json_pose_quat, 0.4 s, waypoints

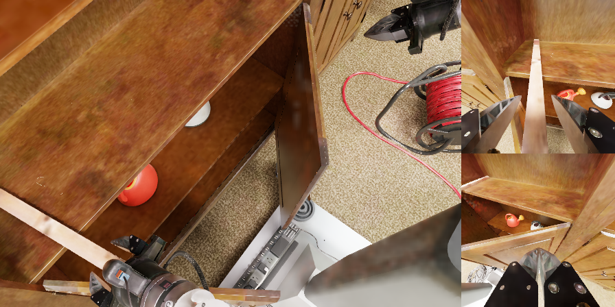R 272 -374 69, 70 31 -65, 41 -91 0, 0. L 397 283 20, 82 14 -56, 16 -99 0, 56. Camera 179 217 702, 24 -30 -92, -79 -62 0
{"right": {"position": [0.272, -0.374, 0.069], "rotation": [0.087, -0.888, -0.189, -0.410], "gripper": 0.000}, "left": {"position": [0.397, 0.283, 0.020], "rotation": [0.039, -0.881, -0.072, -0.466], "gripper": 0.056}}

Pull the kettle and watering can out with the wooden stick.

{"left": {"position": [0.447, 0.293, -0.011], "rotation": [0.043, -0.879, -0.074, -0.469], "gripper": 0.055}}
